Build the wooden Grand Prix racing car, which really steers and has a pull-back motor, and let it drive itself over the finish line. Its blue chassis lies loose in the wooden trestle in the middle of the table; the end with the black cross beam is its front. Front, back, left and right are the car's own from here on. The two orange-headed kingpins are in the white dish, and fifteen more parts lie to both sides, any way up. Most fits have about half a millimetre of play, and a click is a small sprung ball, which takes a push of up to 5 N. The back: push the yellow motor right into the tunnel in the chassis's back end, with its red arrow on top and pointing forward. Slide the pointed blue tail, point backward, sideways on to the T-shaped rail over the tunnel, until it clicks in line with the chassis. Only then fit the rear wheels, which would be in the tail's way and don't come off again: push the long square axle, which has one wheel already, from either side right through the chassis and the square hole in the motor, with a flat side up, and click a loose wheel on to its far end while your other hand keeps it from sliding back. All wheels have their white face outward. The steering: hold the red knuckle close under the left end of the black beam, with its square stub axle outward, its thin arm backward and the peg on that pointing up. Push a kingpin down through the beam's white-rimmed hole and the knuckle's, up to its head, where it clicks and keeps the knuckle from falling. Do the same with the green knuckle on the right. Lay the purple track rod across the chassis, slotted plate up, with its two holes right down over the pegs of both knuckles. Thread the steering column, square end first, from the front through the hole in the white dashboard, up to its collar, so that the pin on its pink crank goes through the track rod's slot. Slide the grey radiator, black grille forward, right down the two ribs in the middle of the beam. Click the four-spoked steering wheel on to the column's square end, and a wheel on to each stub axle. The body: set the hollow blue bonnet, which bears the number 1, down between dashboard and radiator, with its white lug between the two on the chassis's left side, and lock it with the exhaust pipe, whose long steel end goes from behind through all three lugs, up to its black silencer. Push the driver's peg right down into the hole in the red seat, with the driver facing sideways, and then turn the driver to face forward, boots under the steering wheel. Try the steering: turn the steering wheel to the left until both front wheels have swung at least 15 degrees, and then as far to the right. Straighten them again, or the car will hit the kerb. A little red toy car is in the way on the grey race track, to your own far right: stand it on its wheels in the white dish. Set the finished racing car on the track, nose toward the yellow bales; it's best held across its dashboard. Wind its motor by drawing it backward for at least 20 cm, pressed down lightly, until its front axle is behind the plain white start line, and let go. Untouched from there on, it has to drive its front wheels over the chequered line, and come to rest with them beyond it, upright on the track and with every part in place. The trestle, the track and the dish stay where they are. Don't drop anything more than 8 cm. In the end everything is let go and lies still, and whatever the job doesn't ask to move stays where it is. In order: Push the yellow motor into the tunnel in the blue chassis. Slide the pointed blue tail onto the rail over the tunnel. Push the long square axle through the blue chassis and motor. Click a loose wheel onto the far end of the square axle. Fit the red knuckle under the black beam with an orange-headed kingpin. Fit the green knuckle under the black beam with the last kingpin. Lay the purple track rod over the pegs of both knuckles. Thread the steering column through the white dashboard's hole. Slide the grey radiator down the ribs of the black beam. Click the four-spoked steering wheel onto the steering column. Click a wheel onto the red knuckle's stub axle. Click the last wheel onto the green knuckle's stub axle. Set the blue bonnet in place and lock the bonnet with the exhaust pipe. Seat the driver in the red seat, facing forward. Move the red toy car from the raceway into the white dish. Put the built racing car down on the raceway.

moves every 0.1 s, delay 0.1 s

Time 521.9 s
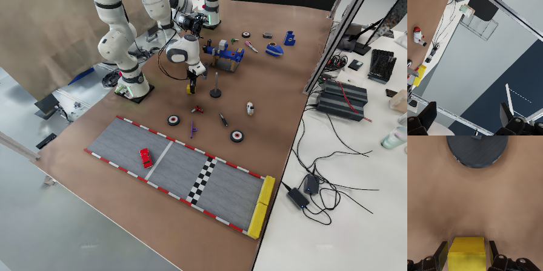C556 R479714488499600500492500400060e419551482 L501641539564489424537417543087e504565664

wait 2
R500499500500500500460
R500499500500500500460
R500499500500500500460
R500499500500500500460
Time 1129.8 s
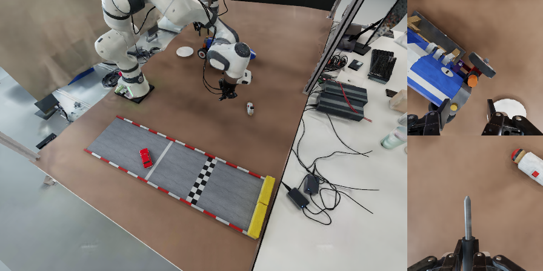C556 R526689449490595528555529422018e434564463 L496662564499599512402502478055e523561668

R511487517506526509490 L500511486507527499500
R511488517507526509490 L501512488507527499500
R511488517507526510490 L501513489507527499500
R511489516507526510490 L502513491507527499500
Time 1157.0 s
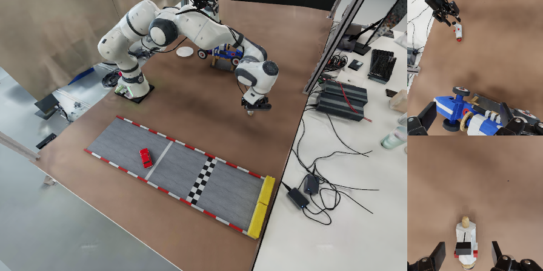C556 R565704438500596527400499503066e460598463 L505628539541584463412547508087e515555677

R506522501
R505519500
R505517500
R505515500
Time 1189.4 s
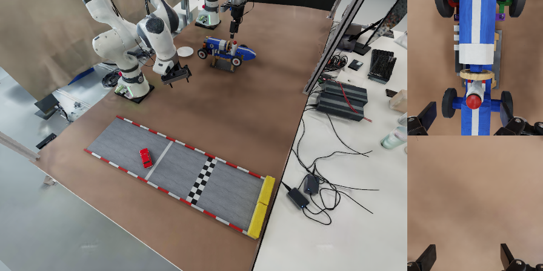C556 R462668446511597521405516474088e377547504 L544660554494599489538513592087e547563677

R487512466498501501500 L491509521491502504500
R488512462497501501500 L492510519490502504500
R486512455496501501500 L491511516489501504500
R491511463497500501500 L493509514491501503500
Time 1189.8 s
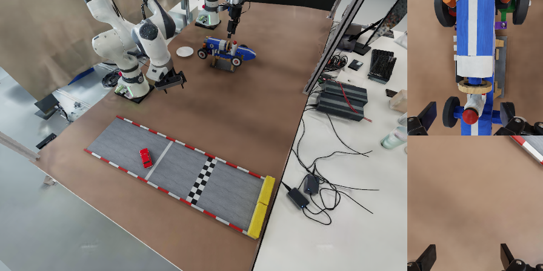C556 R456670436509598519404514476088e380546501 L541664558490597480538523590087e546559683

R491512462497500501500 L497510511494501502500
R490513460496500501500 L498510506496501501500
R487514454496500501500 L498510502496501501500
R491512463497500500500 L500508501497500501500
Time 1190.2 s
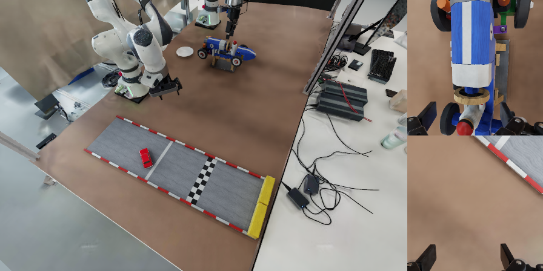C556 R451672426508598516404512476088e383545497 L539667560488596476538526589087e546558685

R491513461497500500500 L502505500
R490514459496500501500 L503503499
R487515454495500501500 L502501498
R491514463496500501500 L502501498
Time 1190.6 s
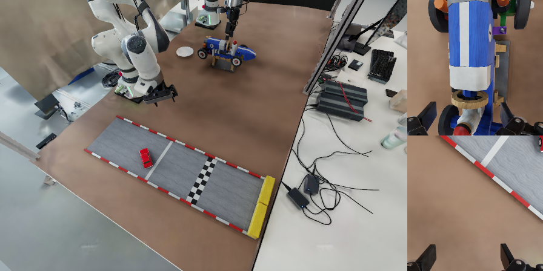C556 R446674416507599514403510477088e386545492 L539668560488596476538527589087e546558685

R491514461497500501500 L502501498
R490515459497500501500
R487516454496500501500
R491515462496499501500
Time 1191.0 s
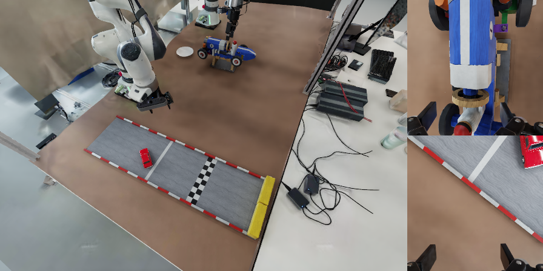C556 R441676406506599511403508478088e388544486 L540669560488596474537528588087e546558685

R490516461496499501500
R490517459496499501500 L499498501
R488518454496500501500 L500498501
R491516461497500501500 L500499501
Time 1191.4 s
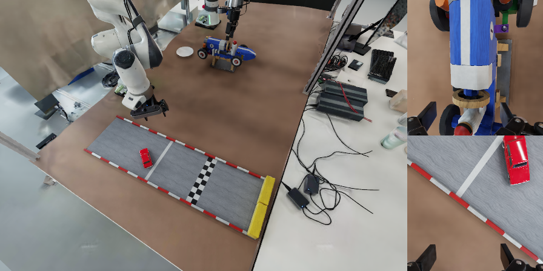C556 R436678396504600509403506478088e391545479 L539669559487596474538529588087e546558685

R491518460496500501500 L501499502
R490519458496499502500
R488520454495499502500
R492518462496499501500
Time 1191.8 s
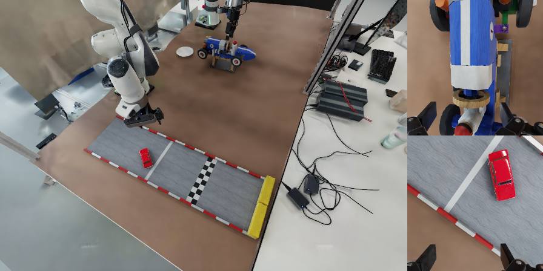C556 R430681385503600506402504479088e393546472 L539669560488596474538529588087e546558685

R491520460496499501500
R490522458496499501500
R488524454496499502500
R492522462496499502500
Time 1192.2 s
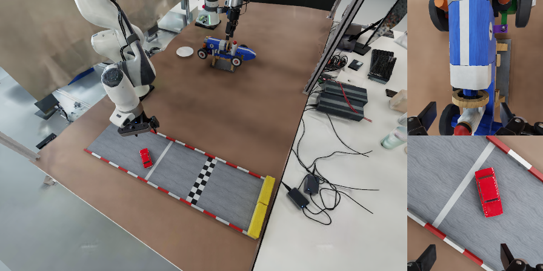C556 R425684375502600504402502480088e395548464 L539669560488596474538529588087e546557685

R493525464497499501500
R496526467497499501500
R496526468497499501500
R497525471497499501500
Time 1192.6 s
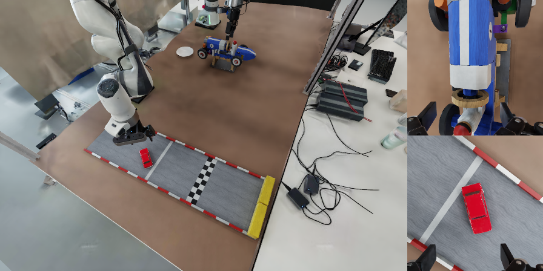C556 R421689367500600503402501481088e396551457 L539669560488596474538529588087e546557685

R498523474497499500500
R501523480497498500500
R504521485497498500500
R506520489497498500500
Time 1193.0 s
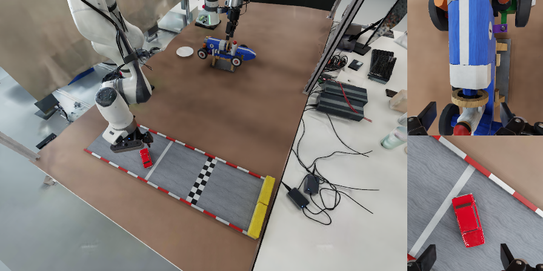C556 R419693363500600502402500481088e398553452 L540669560488596474538529588087e546557685

R507519491
R507519492
R507519492
R507517493
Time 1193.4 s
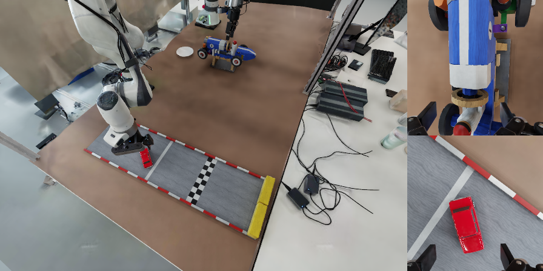C556 R419696362499600502402500480088e398554449 L540669560488596474538529588087e546557685

R507514493
R507511493
R507509493
R507509494
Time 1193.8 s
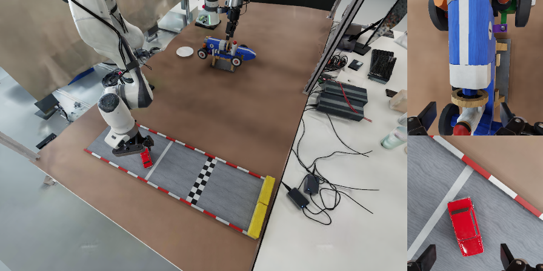C556 R419698361499600501402499480088e399555448 L540669560488596474538529588087e546557685

R507508496
R507506498
R506503499
R504501500
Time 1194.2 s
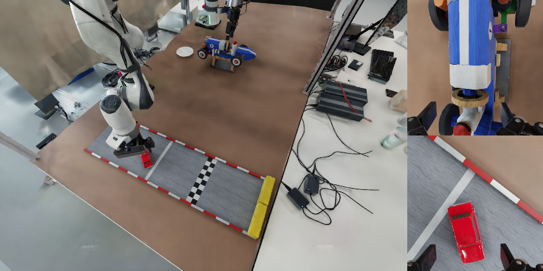C556 R420700360499600500402499479088e400556447 L540669560488596474538529588087e546557685

R502499500
hold
hold
hold
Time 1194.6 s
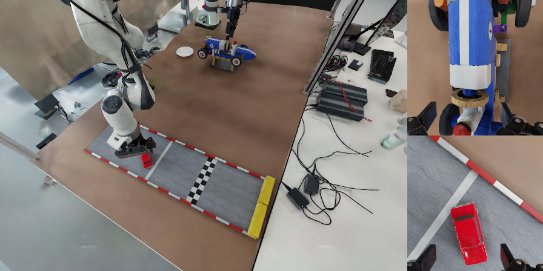C556 R421700360500600500402500479088e400556446 L540669560488596474538529588087e546558685

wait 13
R500502501501495500492 L499506497499501500500
R500504501501490500492 L498512496
R500509500501485500494 L498518494
R501513500501482500500 L498522491
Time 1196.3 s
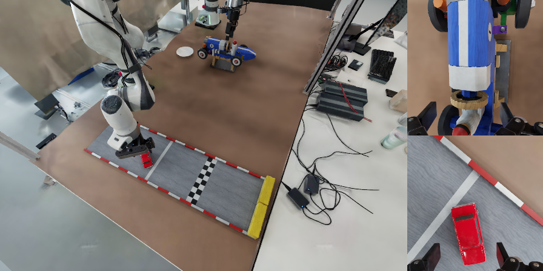C556 R421700360500600499404500471079e400556446 L539670560487596474537529588087e547558685

R501520500501484500500 L499522490
R501524499501487500500 L500519490
R501525497500490499500 L501514490
R501521495500493499500 L502509490
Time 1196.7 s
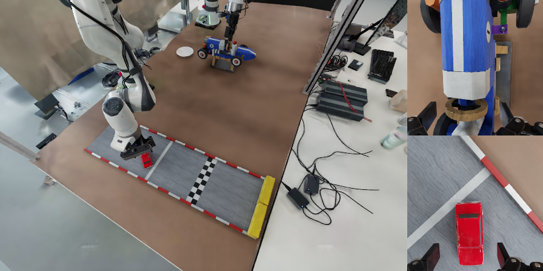C556 R421704361499600501409500458081e401557444 L538676560486596475539529588087e548560682

R501518494499496499500 L503507490
R502516493 L503507489
R503515493 L503508489
R503515494 L503508489
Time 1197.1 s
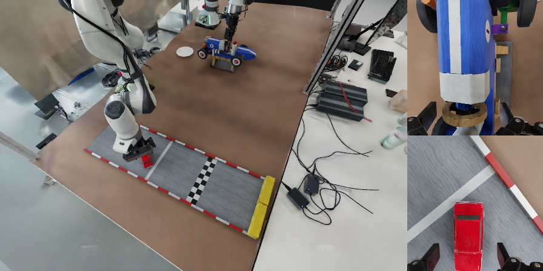C556 R420707361499600501411500455081e401559442 L538678559486596475539529587087e549561681

R503515494 L503506489
R503516494 L503504489
R503513494 L504502489
R503511493 L504501490
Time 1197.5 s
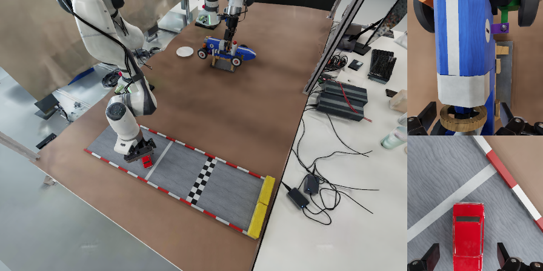C556 R420710361499600501411500454081e402560441 L537679559486596475539529587087e549562680

R503508493500500499482 L504501490498500498460
R503507493500500499482 L504501490498500498460
R503507493500500499484 L503501492499500498460
R503507494500500499494 L501501494499499499460
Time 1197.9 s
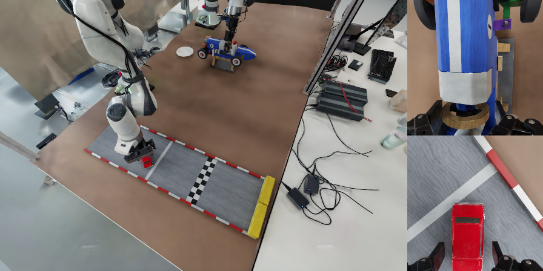C556 R420710361499600501411500454062e402561440 L538679557487595473539530587065e549562680

R502506495 L501501498500499500460
R502505496 L501501499500500500460
R501503497 L501501499500500500460
L501501499500500500460
